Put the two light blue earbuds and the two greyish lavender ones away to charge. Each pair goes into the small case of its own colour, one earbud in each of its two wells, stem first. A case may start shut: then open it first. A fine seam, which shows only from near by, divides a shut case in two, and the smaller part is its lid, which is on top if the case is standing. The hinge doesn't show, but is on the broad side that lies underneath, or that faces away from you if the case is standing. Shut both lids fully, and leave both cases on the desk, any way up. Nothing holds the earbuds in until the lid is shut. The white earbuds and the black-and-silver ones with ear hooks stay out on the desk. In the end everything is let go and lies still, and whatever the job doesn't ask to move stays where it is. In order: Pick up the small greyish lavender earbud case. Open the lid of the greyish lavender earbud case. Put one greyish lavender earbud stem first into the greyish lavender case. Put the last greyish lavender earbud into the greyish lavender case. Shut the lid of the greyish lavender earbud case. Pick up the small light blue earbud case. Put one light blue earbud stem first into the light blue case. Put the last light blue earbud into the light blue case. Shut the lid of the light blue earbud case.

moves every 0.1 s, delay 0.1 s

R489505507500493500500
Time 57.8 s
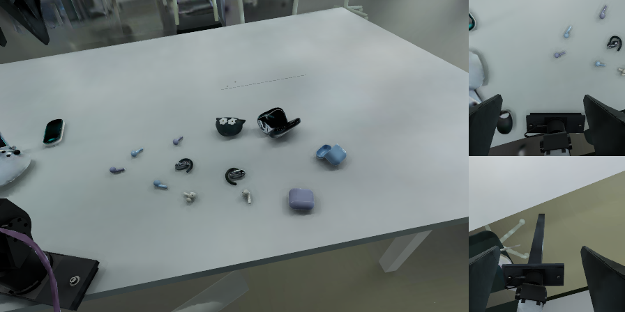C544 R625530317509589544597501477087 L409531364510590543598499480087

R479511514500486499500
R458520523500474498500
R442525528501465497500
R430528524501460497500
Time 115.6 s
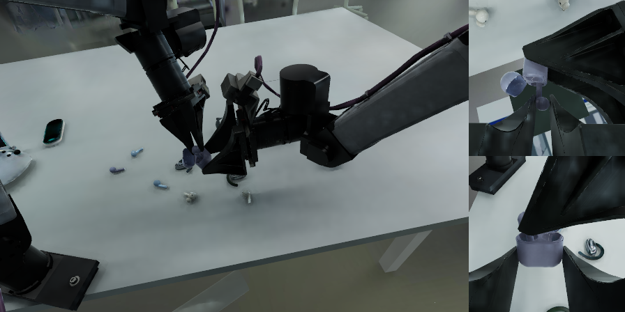C544 R476580333401503486486497599046 L477575332533587463594467507014

L499507501
L499504500
hold
hold
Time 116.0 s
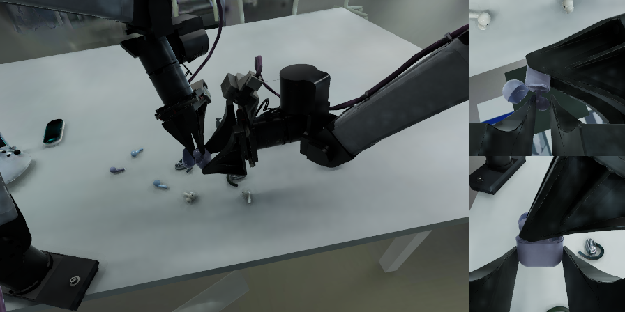C544 R476580333401503486486497599046 L477577332532586461594468507014

hold
L500501500500500500514
L500500500500500500510
L499501499500500501505
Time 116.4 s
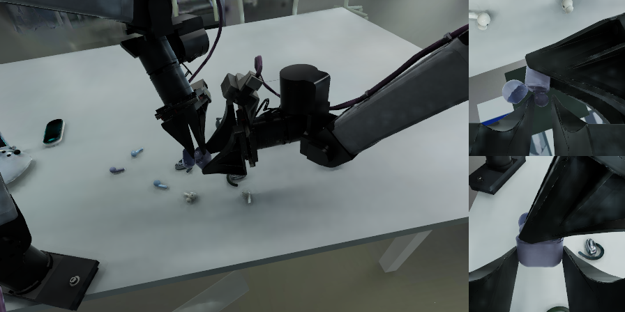C544 R476580333401503486486497599046 L477577332533586461594468507025

hold
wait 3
L496493500502499499500
L494486499504499497500
L487480502506494497500
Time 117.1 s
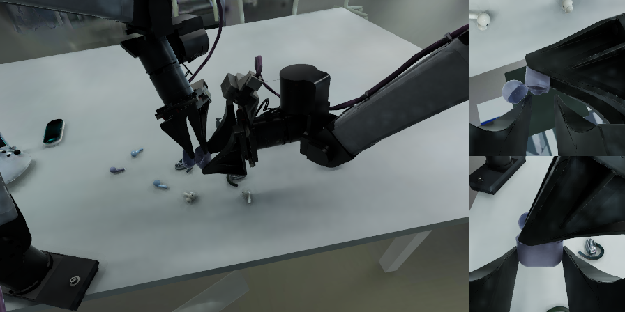C544 R476580333401503486486497599046 L477577331532586461594468507023

L481474506508489496500
L465485523508471501500
L453500536505455506500
L440513541500442511506
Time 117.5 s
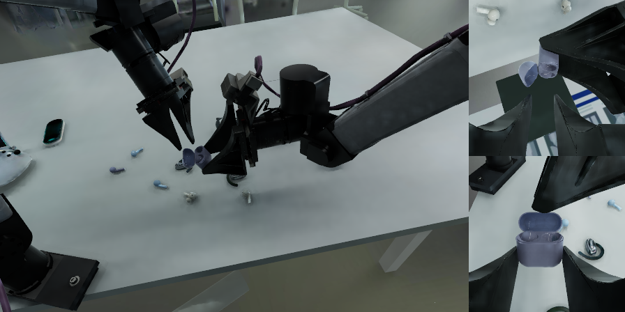C544 R476580333401503486486497599046 L468573337542587477590463525023

L435518539497436512506
R496500509500504500490 L432519533497434511507
R492500518499508500490 L430519530497432510500
R484499537497516501490 L428521524497431508505
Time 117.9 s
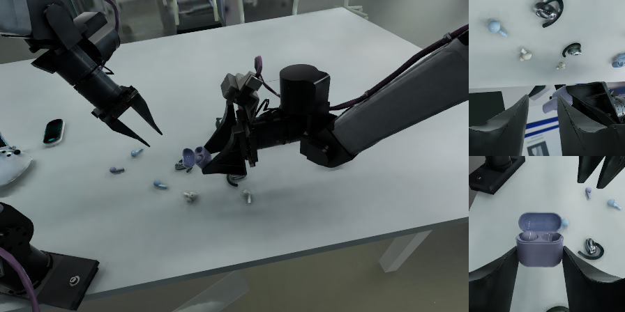C544 R475581334401504488488497599046 L446580349541591504558471576032

R478497553496522502490 L426524519497431506500
R478495563494527503490 L427527511496432505500
R480495567493530504490 L428529506495434503500
R486494557494527504490 L451529503490453503500
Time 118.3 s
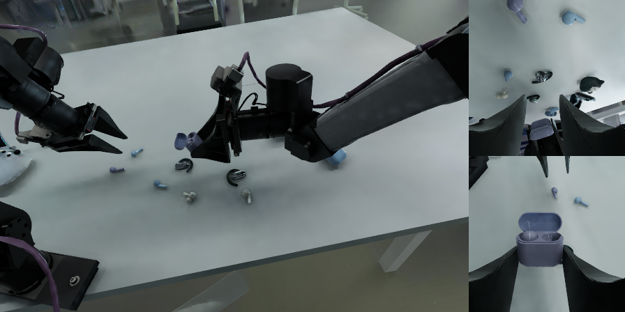C544 R469582350401502510510501599046 L423589354527593526496474596035

R491494546495523504490 L472529501486472502500
R496494529497515503490 L487520502490486502500
R497493517498509502490 L491510501495492502500
R498494510499505501490 L492501503500494502500
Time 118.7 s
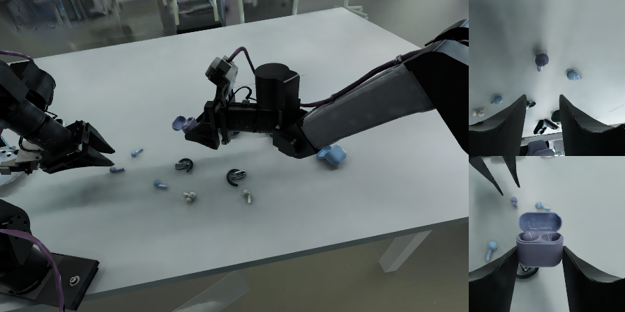C544 R467582360404501528528506596046 L417596353521596519477486596035

R498494506 L493500503500495502500
R498495504 L494500502500496502500
R498495503 L494500502500496502500
R498496503 L495500502500497502500
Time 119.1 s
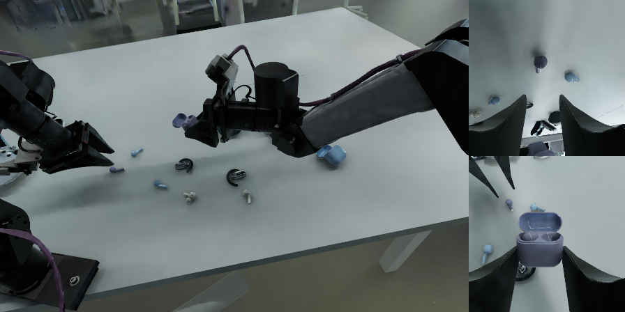C544 R467581361404500530530506595046 L417596354520596520474486596035

R499497502 L496500502
L498499501
hold
hold
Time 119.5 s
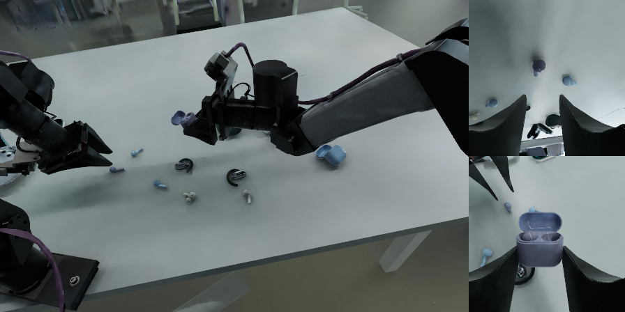C544 R466580362405500530530506595046 L416597354519596520473486595035

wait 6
L498504500498501500500
L496510499495502500500
L495516498492503500500
L495519498491504500500
L496516499492504500500
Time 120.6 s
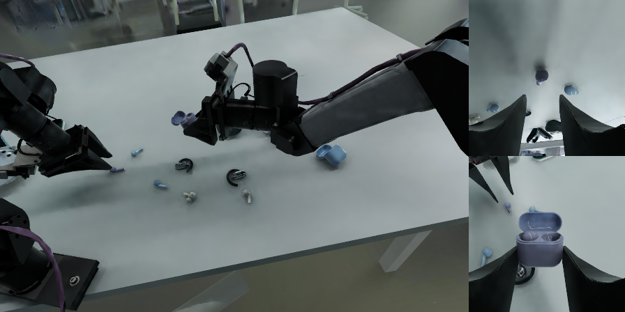C544 R466580362405500530530506595046 L414601353519597513472493596035

L497514500493503499500
L499512501494503499500
L500512501494503499500
L500508501497503499500
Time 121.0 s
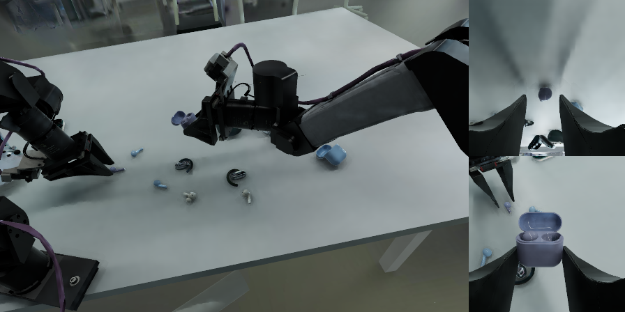C544 R466581362405500530530506595046 L413605352520598505473500596035

L500504502
L500502502
L501502502
L501502502
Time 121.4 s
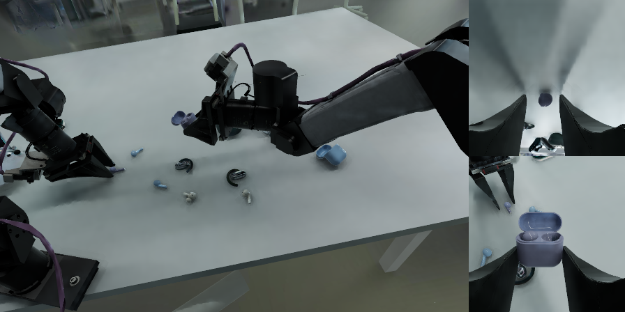C544 R466581362405500530530506595046 L413606352520598504474501596035

L501502501
hold
hold
hold
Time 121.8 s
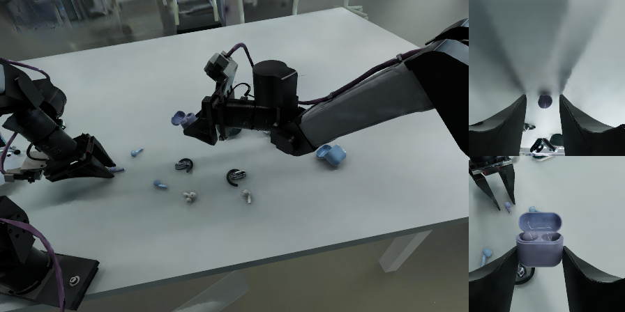C544 R466581362405500530530506595046 L413606352520598504475501597035

hold
hold
hold
L500500500499500500474
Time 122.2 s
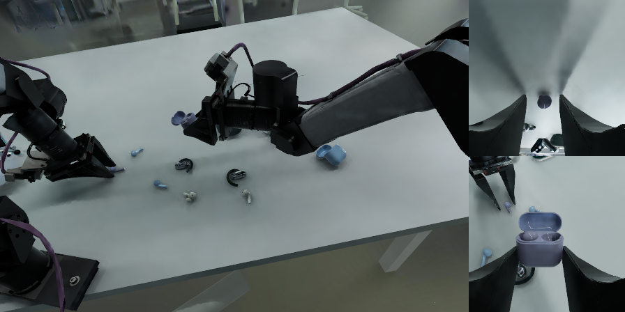C544 R466581362405500530530506595046 L413606352520598504476501597035

L500500500499500500474
L500499500500500500486
hold
hold
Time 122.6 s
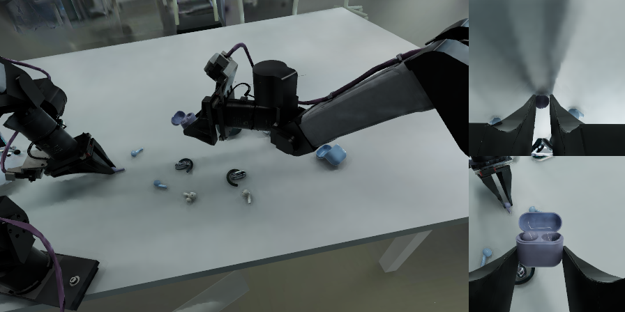C544 R466581362405500530530506595046 L413606353520598504476501597014

hold
L500500499500500500505
hold
L500491500505500501500
L500482501509500502500
L502466503520504504500
L505458503527508507500
L512453507534518512500
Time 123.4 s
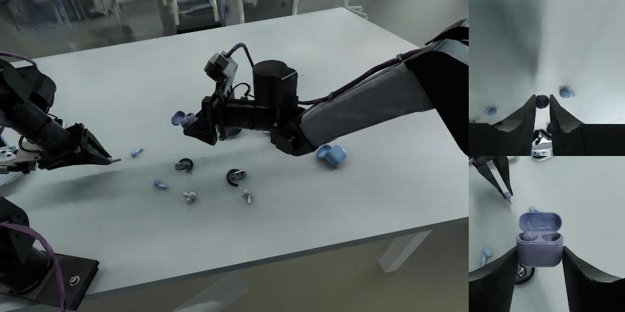C544 R466581362405500530530506595046 L413595356517596523477481595014

L518451513538526517500
L524457514537532522500
L527464513535535527500
L532473512532537531500
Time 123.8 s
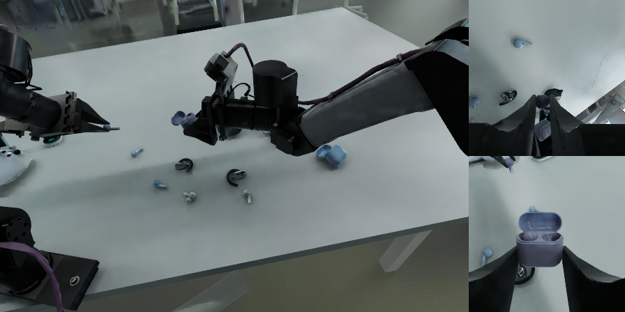C544 R466581362405500530530506595046 L422575364516577562513436576014

L535478513530537535500
L541477511531535537500
L544473511533534538500
L548468507536531538500
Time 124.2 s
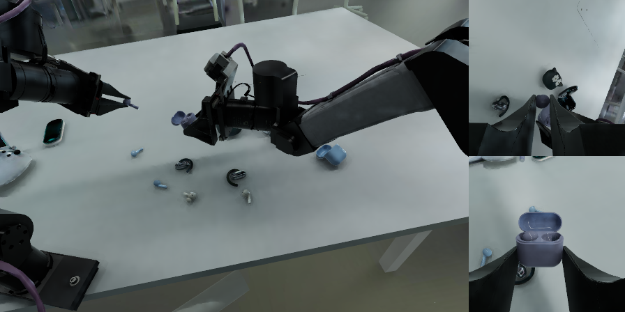C544 R466581362405500530530506595046 L439563369526554580558425532014

L550464504539529537500
L550485497534526538500
L547509493528523541500
L529530497514513535500
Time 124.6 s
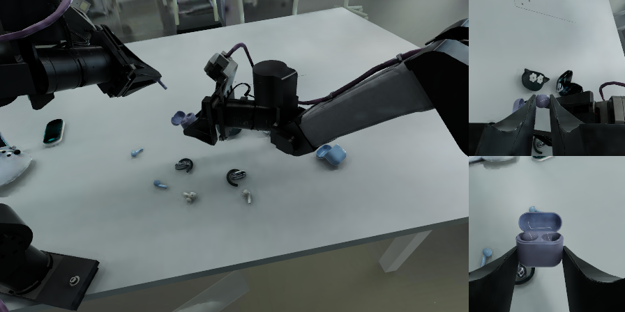C544 R466581362405500530530506595046 L461553368542530586581445480014

L510540502503505527500
L498529504500500516500
L498513502501500508500
L499504499502500504500
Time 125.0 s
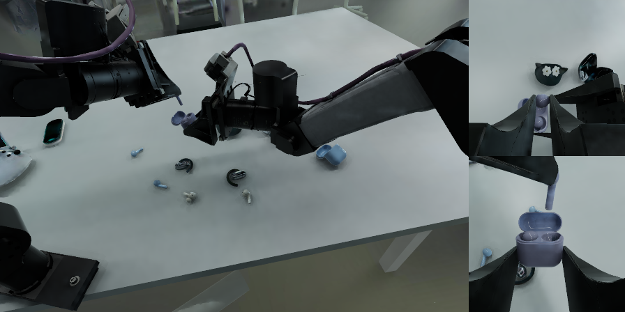C544 R466581362405500530530506595046 L463562369539536585590464475014

L500504499
L500504498
L501504498
L500505498
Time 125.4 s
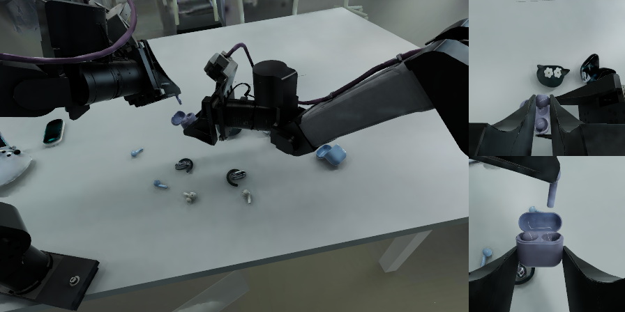C544 R466581362405500530530506595046 L464562369538535585590465474014

L499506498
L499505499
L500504499
hold
